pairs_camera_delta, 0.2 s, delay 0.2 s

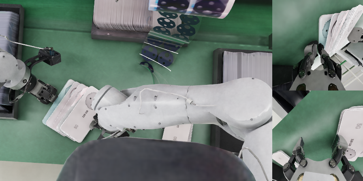R -82 132 1042, -14 38 91, -82 -56 11, 99. L -260 23 1057, 40 38 83, 76 38 -54, 0. Camera 1058, 0 -16 -99

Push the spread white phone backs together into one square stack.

R: position x=-25 y=-16 z=+3 rotation rx=+1.0 ry=+0.0 rz=-3.2 grip=-1
